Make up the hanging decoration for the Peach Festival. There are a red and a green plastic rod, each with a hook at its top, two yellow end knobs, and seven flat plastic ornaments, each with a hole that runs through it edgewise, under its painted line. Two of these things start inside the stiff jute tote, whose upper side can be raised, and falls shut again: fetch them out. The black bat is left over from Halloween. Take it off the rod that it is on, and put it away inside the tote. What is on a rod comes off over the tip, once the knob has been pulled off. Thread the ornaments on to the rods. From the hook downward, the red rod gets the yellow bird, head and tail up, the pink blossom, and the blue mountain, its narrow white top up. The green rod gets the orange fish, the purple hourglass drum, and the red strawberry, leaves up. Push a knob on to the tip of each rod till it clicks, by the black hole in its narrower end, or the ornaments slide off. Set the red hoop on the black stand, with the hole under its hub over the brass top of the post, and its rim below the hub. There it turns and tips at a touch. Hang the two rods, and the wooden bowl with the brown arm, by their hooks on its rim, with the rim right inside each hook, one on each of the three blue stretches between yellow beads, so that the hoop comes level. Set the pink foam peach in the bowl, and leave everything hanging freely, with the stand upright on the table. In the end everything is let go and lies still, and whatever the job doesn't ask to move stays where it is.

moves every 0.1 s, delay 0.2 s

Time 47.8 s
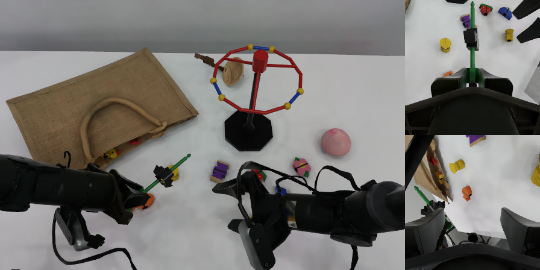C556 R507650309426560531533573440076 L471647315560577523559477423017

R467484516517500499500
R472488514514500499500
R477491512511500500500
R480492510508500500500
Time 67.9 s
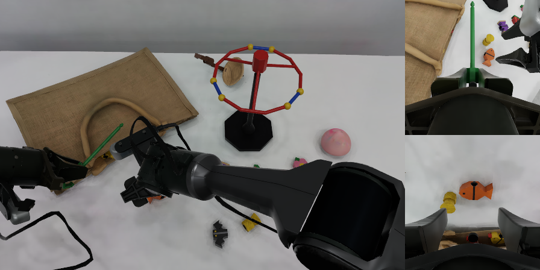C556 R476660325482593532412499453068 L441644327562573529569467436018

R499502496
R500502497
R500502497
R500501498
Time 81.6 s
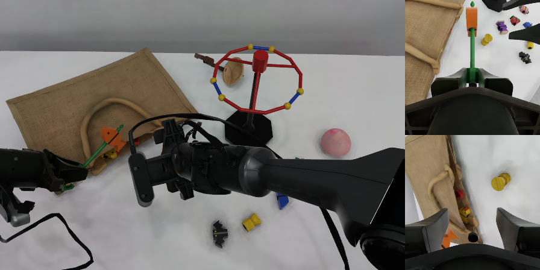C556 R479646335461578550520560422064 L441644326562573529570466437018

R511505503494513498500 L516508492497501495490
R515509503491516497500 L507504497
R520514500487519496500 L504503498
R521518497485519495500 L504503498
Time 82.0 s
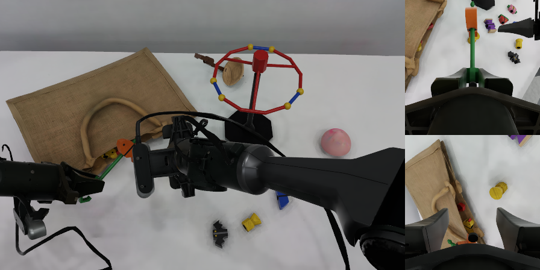C556 R484646336470580552509556418064 L449648321568569525565459436018

R522520497483518494500 L504502498
R523519498483518495500 L504502498
R523519500482517495500 L503502498
R523519502482517496500 L502501498
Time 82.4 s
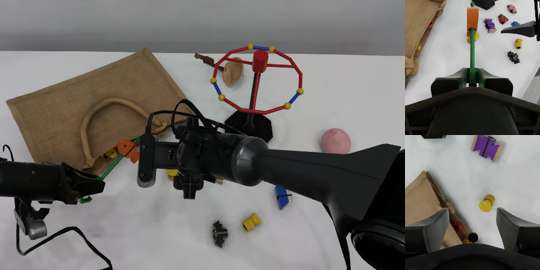C556 R491650335486590542489541409064 L449648321569568525565458436018

R524519506482515496500 L501501499
R524517508483513497500
R520514507486510498500
R516511506489507499500
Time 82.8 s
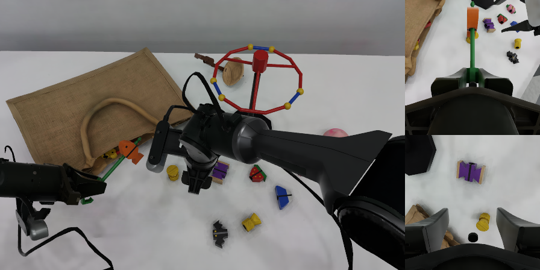C556 R499655335495597526472523407064 L450649321569568524565457437018

R513509505491505499500
R511508505493504499500
R510508505494503499500
R510507505495503499500
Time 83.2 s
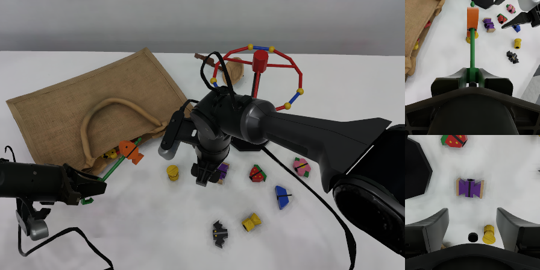C556 R504657336498599515464513408064 L450649321569568524565457437018

R509507505495502499500
R509507504495502499500
R508507504495502499500
R506506503497501499500
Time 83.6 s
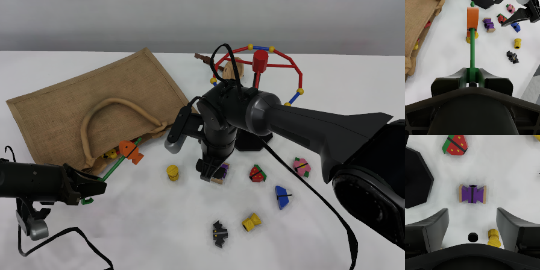C556 R507659338498600509459508409064 L450649321569568524564457437018

R503505502
R501504501
R501504501
R501504501
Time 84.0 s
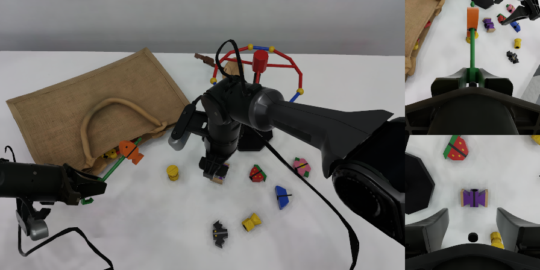C556 R508659338498600506458505410064 L450649321569568524564457437018

R501504501
R501504501
R500502502
R500501502
R500500501
hold
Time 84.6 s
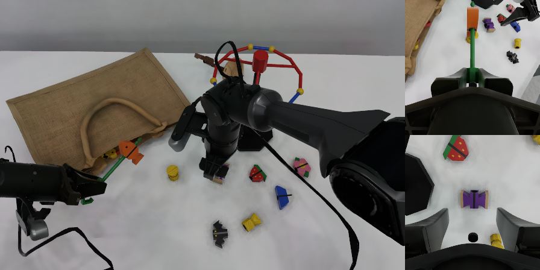C556 R508660338499600506458505409064 L450649321569568524564457437018

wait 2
R501510500
R500519501
R500519500
R500520500
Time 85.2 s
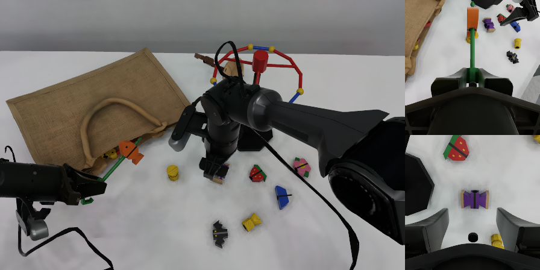C556 R509661338499600506458505409064 L450649321569568524564457437018

R500519500
R500518500
R501514500
R501512500
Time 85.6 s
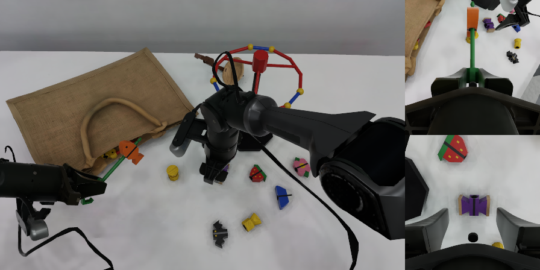C556 R509667339499600505458504409064 L450649321569568524564457437018

R500511500
R501511500
R501512500
R501512499
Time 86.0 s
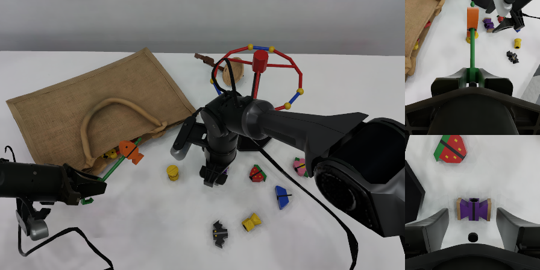C556 R508670339499600505458504409064 L450649321569568524564457437017

R501511499
R501508499
R501505499
R501503499
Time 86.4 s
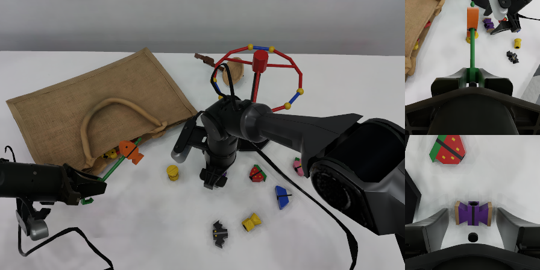C556 R508673339499600505458504409064 L450649321569568524564457437017

R501503500
R501503499
R501502499
hold
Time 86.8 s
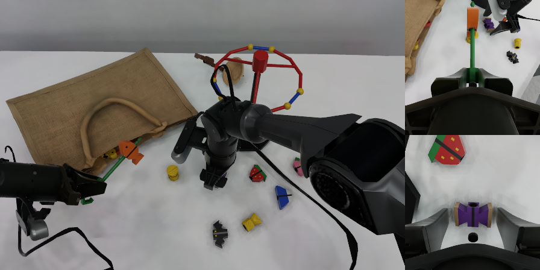C556 R508673339499600505458504409064 L450649321569568524564457437017

hold
hold
R500500501500500500460
R500500500500500500460
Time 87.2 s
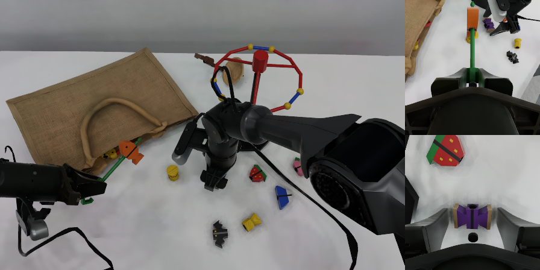C556 R509674338499600505458504409064 L450649321569568524564457437017

R500499500500500500460
R500500500500500500460
R500500500500500500460
R500500500500500500460
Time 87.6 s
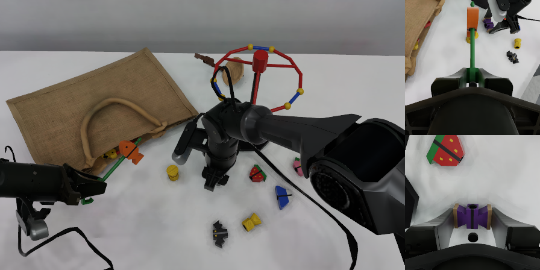C556 R509674338499600505458504409048 L450649321569568524564457437017

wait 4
R499486500
R499472500500499500490
R492467501503492500490
R485465504505485500490
R479470507508480499490
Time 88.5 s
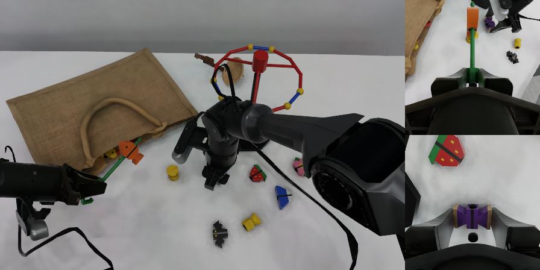C556 R509671338499600505459504409048 L450649321569568524564457437017

R476473507509476498490
R475475507509475498490
R476475507509475498490
R477476507510475498490
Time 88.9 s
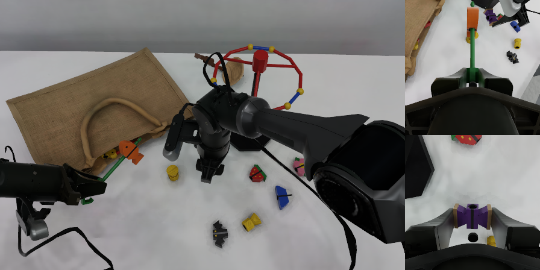C556 R503664341498599511476511403048 L450649321569568524564457437017

R477477507510475498490
R476476507510475498490
R476475508510475498490
R476475508510475498490
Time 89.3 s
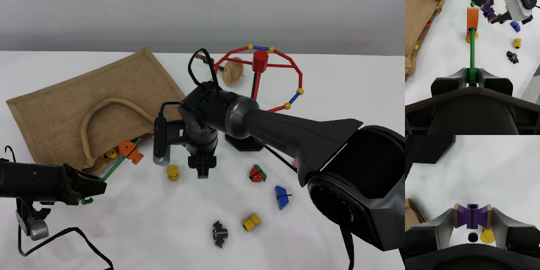C556 R497659343496598519502519402048 L450649321569568524564457437017

R476476507510475498490
R476477506509475498490
R476479506509475498490
R476479506509475497490
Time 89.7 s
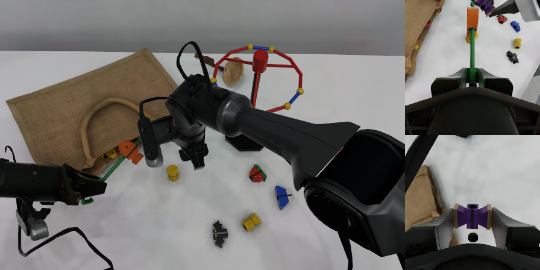C556 R489652346491596526527528408048 L450649321569568524564457437017

R476481505509475497490
R476481504509476497490
R476481503509476498490
R476482502508477498490
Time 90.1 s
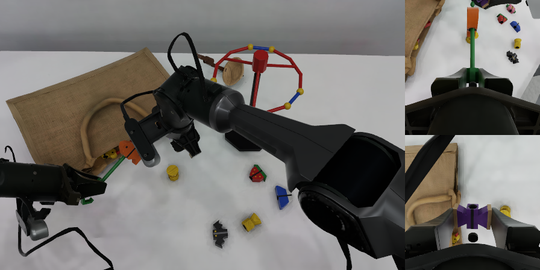C556 R482647350486594532551535421048 L450649321569568524564457437017

R476483500507478498490
R479488495505484499490
R484493491502491500490
R487496489500495500490
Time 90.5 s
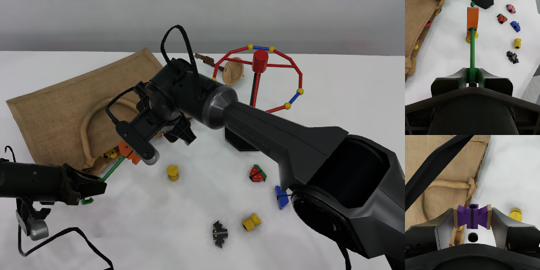C556 R476642352480591536569540439048 L450649321569568524564457437017

R488497490500497501490
R488497490
R489497490
R491497492
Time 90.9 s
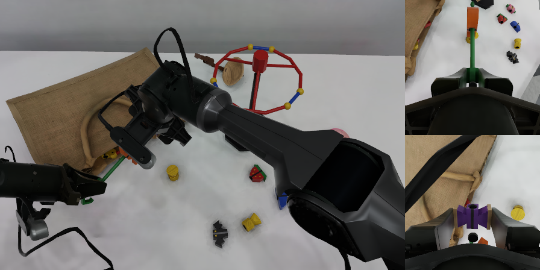C556 R473642350479591536572540443048 L450649321569568524564457437017

R493497495
R495497497
R495497497
R495497497
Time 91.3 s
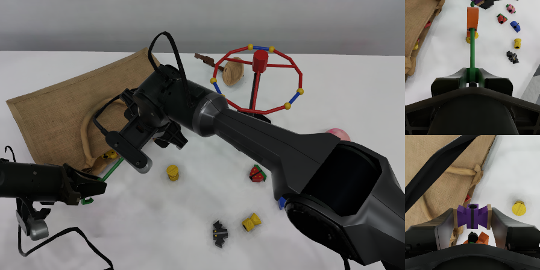C556 R471642348478591536573540444048 L450649321569568524564457437017

R495497497
R496497498
R497497499
R498498499
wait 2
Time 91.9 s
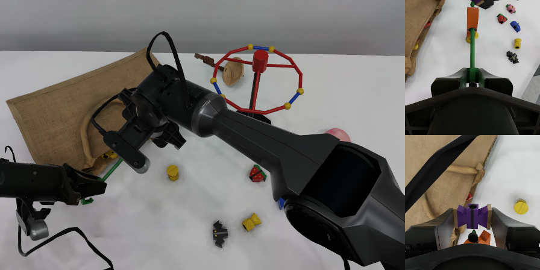C556 R470641348477590536573541444048 L450649321569568524564457437017

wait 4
R499501499
R499502498
R498502497
R497502497
R498502497
R498502497
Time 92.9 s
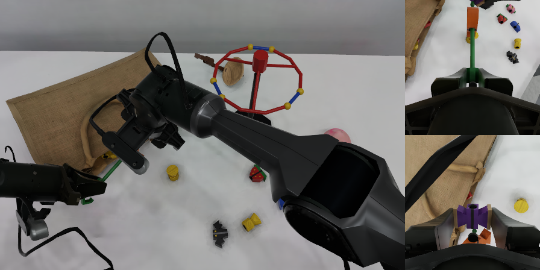C556 R470641347477591536573540444048 L450649321569568524564457437017

R498502498
R498502498
R497502496
R496503495
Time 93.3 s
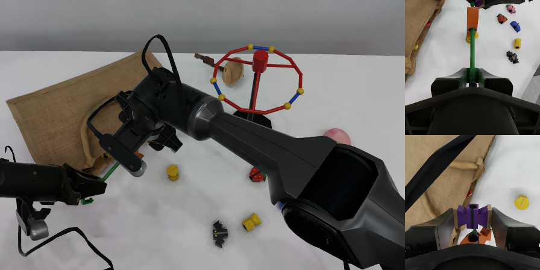C556 R469641346477591536572540444048 L450649321569568524564457437017

R496502495
R495501494
R494501493
R494501493
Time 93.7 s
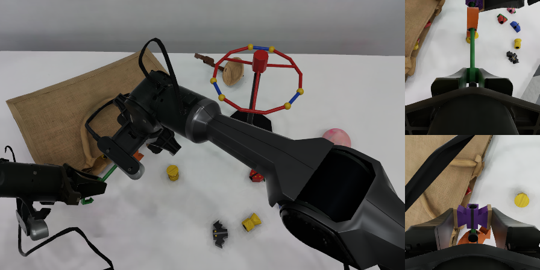C556 R468642345477591535572540443048 L450649321569568524565457437017

R496500496
R499500500
hold
R501500502
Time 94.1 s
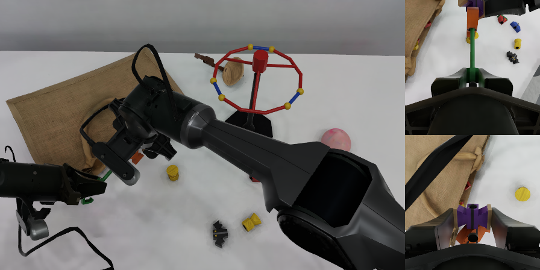C556 R466642343477591535572540443048 L450649321569568524565457437017

R501500502
hold
hold
hold
hold
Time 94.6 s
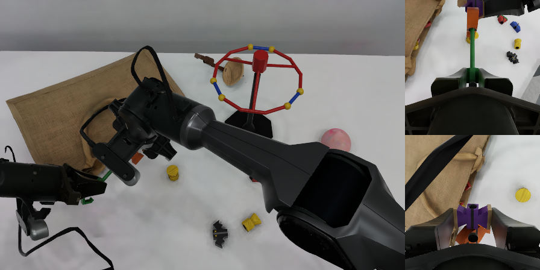C556 R466643343477591535572540444048 L450649321569568524565457437017

hold
R495500494
R491502488
R487503483
